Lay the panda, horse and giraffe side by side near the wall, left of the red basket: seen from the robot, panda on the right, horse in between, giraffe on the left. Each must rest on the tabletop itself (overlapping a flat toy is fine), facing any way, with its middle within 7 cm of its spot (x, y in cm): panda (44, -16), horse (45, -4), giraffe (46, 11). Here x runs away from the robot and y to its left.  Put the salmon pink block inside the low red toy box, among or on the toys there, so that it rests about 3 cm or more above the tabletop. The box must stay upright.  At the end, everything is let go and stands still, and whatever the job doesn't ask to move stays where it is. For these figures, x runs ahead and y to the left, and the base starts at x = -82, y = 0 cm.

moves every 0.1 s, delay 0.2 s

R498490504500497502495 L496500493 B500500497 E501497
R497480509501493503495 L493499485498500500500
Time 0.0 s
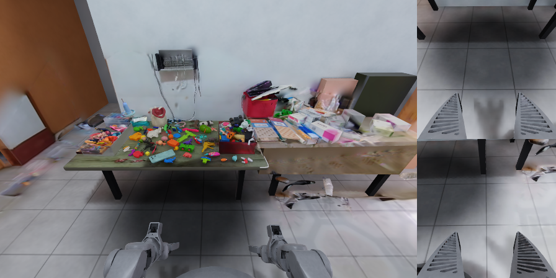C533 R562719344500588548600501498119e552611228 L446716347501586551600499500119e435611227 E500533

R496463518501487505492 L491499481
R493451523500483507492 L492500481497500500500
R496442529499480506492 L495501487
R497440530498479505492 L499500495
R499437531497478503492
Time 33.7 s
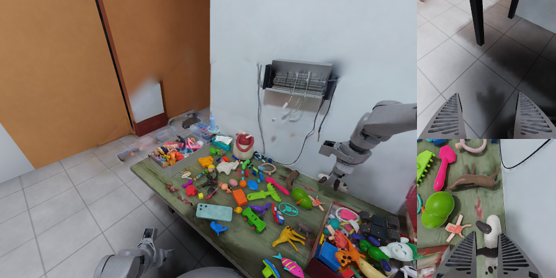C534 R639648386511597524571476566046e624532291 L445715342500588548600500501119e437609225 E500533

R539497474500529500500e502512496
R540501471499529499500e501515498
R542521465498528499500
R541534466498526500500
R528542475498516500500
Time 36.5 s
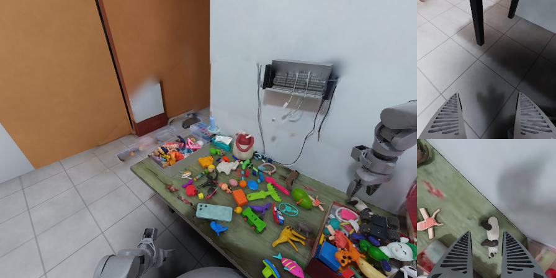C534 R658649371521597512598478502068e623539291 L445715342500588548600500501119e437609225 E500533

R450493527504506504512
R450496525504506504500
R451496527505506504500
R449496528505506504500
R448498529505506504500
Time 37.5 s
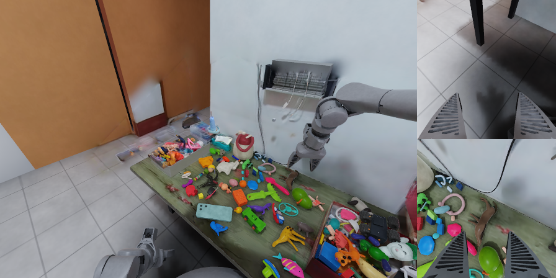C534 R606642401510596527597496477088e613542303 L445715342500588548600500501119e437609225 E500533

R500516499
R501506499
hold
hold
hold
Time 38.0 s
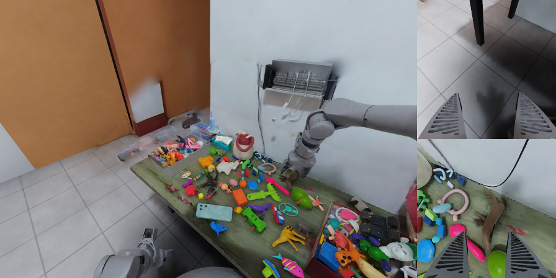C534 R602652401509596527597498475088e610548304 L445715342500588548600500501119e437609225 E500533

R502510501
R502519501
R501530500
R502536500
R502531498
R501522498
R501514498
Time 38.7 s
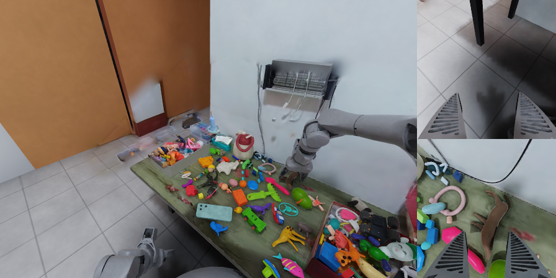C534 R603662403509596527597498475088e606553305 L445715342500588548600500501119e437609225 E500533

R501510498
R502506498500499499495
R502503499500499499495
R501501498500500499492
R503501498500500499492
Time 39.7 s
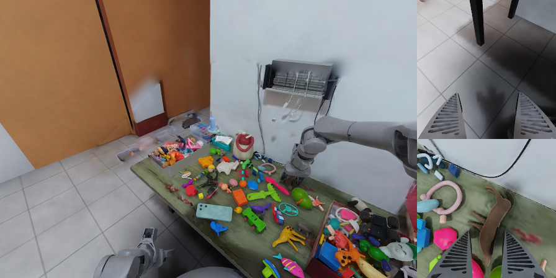C534 R603668403509596527597498475068e604556306 L445715342500588548600500501119e437609225 E500533

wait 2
R500500500500500500495
R501500500500500500495
R501500500500500500492
R500500500500500499492
R500500500500500499495
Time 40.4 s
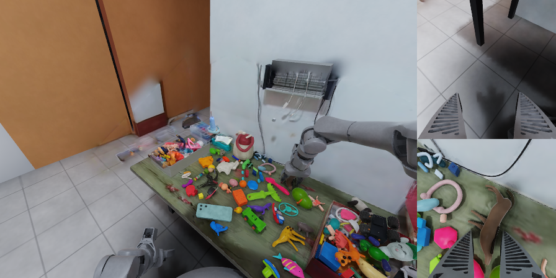C534 R603668403509596527597498476061e604556306 L445715342500588548600500501119e437609225 E500533

R500500500500500500495
R500492500500500500506
R500484500
R500470501
R500460503
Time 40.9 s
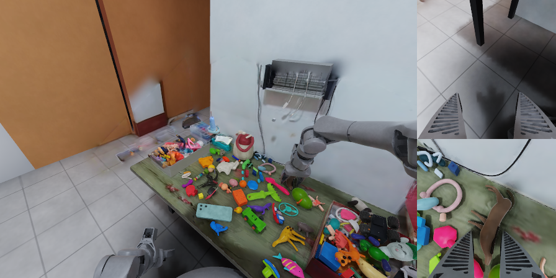C534 R603667402510596527597497476060e605555305 L445715342500588548600500501119e437609225 E500533

R499461505e510489496
R499468505e507493497
R502486499
R501495500
R499495503
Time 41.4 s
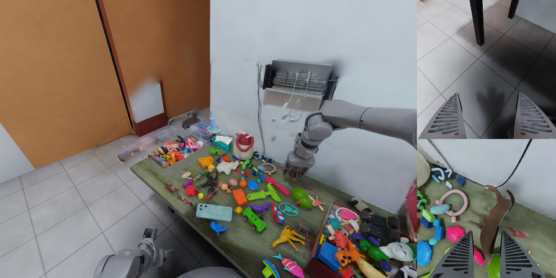C534 R603653402510596527597497476060e608550304 L445715342500588548600500501119e437609225 E500533

R498495503
R498495503
R498495503
R499497502
R500498501
hold
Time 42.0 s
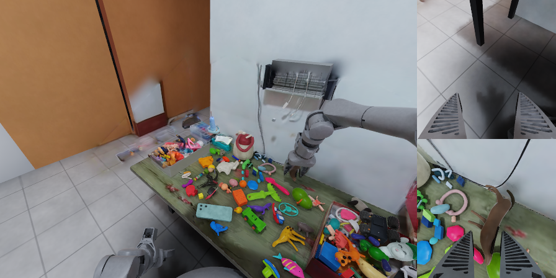C534 R603652402510596527597497476060e609549304 L445715342500588548600500501119e437609225 E500533

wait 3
R499491496500498500500
R498483491500496500500
R513474482499490499500
R529469476498486498500
R543471472498482498500
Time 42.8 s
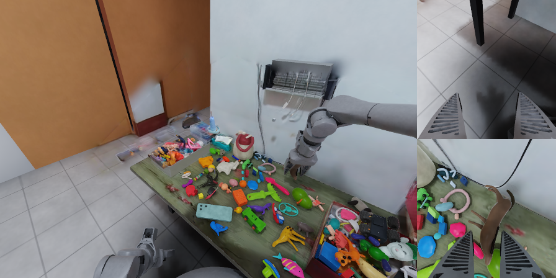C534 R603648400509596527598497481060e612547302 L445715342500588548600500501119e437609225 E500533

R549477469497478498500
R552489465496477498500
R552498464497476498500
R552513464497475498500
R551521466498474498500e520503463
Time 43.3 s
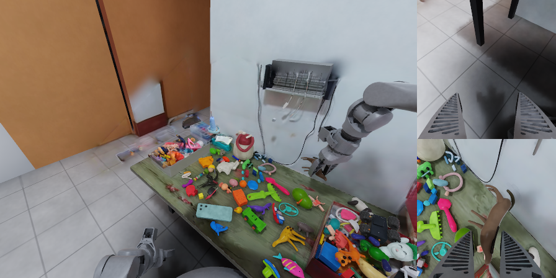C534 R624638387504597525598491517060e623540291 L445715342500588548600500501119e437609225 E500533

R542537473498477498500e513511472
R531549480499482499500
R519551487499490499500
R511547491498497500500
R504535496
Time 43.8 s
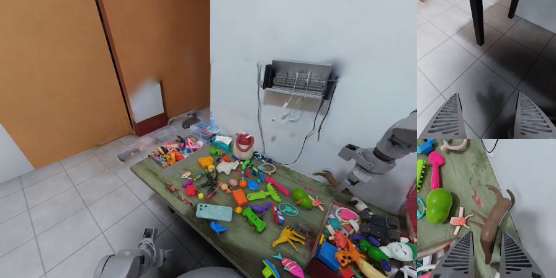C534 R645652376499597525586488550060e629543280 L445715342500588548600500501119e437609225 E500533

R501526496
R500517498
R500512499
R500506500500499499525
R499503500500499500525
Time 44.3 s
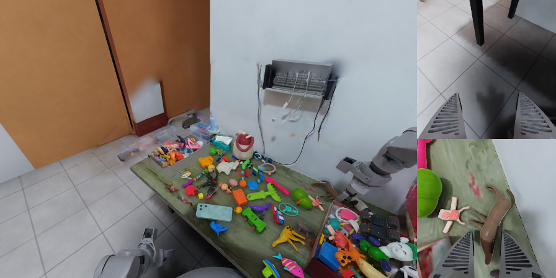C534 R647665375499597523585489551060e627548282 L445715342500588548600500501119e437609225 E500533

R499502499500500500515
R500502498
R499502498
R500502498
R500502498
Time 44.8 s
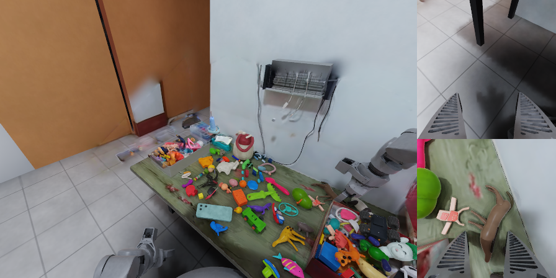C534 R647666375499597523585488551082e627549282 L445715342500588548600500501119e437609225 E500533

hold
hold
hold
R500490500
R500479500
R501458501500496500500
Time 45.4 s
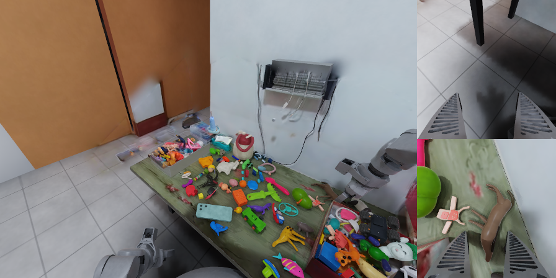C534 R647666375499597523585489551082e627548282 L445715342500588548600500501119e437609225 E500533

R501443501499493499500
R494435499497486498500
R486433495495479497500
R470443488495475496511
R457454482496472496511
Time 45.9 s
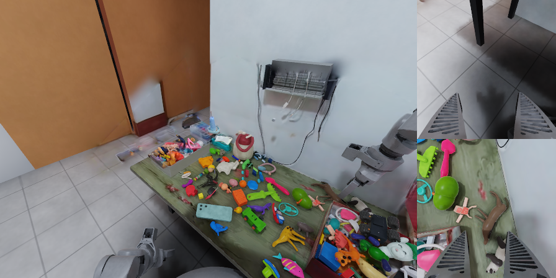C534 R646644372499598517576490564082e630540279 L445715342500588548600500501119e437609225 E500533

R450470476495470495506
R450480475496470495500
R450489474496470494500
R451493473497470493500
R451499473497470492500
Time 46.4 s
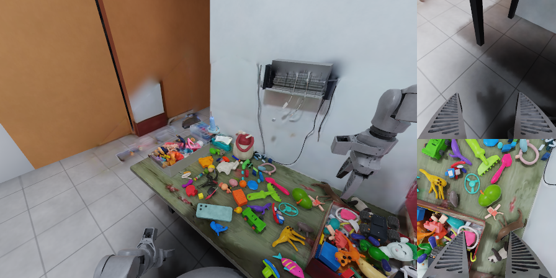C534 R625628360503600508534492594091e633533272 L445715342500588548600500501119e437609225 E500533

R451503472498470492500
R451510471498470492500
R451514471499470492500e499488505
R450520470500470491500e497483512
R448516478503469491500
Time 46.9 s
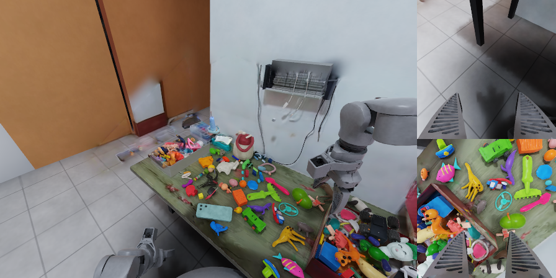C534 R604629348513599508488494599091e634533269 L445715342500588548600500501119e437609225 E500533

R454530476502473493500
R462543473501476494500
R479541481500484495500e485496533
R491535487499490497500e487498525
R500518497500495498500
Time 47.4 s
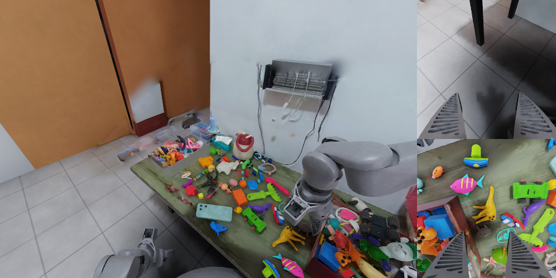C534 R580645335520596519441496581091e630529281 L445715342500588548600500501119e437609225 E500533

R502507498
hold
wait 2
R502510500
R502520500500499500500
R502530499
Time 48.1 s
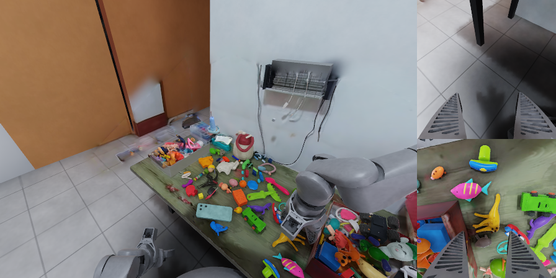C534 R579652333521596520436498577091e627529287 L445715342500588548600500501119e437609225 E500533

R502534500500499499500
R501528500
R500521498
R499513500
R499508501
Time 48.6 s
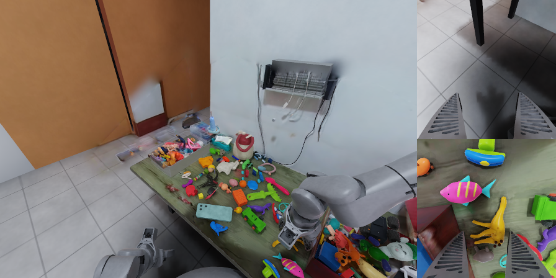C534 R580665333522595521435498576091e624535290 L445715342500588548600500501119e437609225 E500533

R499503502500499501495
R499500501501499501495
R500499501501500500492
R500499500500500500492
R499500500500500500495
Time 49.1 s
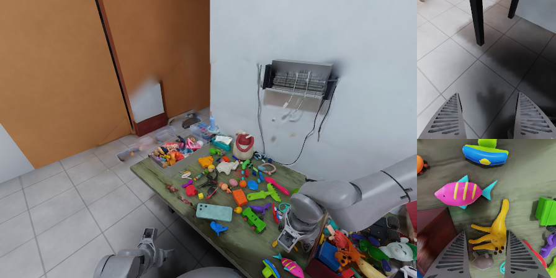C534 R580668334521595521435497576085e624537290 L445715342500588548600500501119e437609225 E500533

hold
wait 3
R499499500500500500495
R499499500500500500495
R499499501500500500492
R499499501500500500492
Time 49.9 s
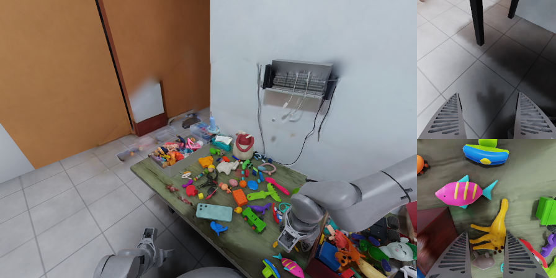C534 R581668333521595521435498576077e624537291 L445715342500588548600500501119e437609225 E500533

R499499501500500500495
R500500500500500500506
R500492500
R500484500
R501472500
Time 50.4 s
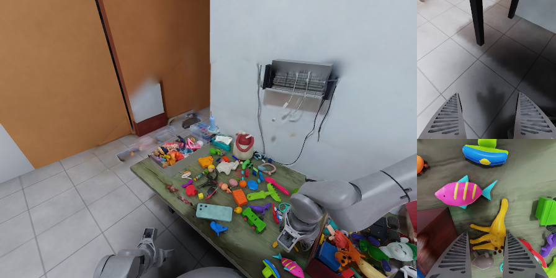C534 R580668334521595521435498576076e624536290 L445715342500588548600500501119e437609225 E500533

R501463500
R500466501
R500473501
R500486500
R500494500
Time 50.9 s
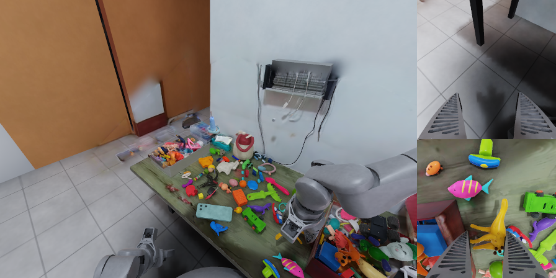C534 R580656334521595521435498576076e626530287 L445715342500588548600500501119e437609225 E500533

R501499498
R501500497
R501500497
R501500497
hold
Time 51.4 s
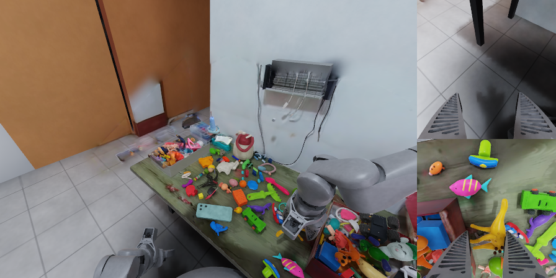C534 R580652334521595522435497576076e627528286 L445715342500588548600500501119e437609225 E500533

hold
hold
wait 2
R501491504
R503481507
R511475525502502499500
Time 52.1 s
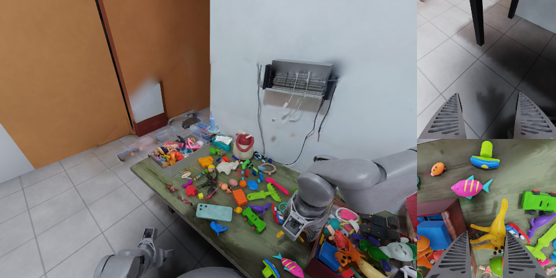C534 R580651334521595521435498576076e627527286 L445715342500588548600500501119e437609225 E500533

R519474541503503499500
R524476555504504499500
R526478558503504499500
R527483558503504498500e491489514
R527486558504504498500e488491518
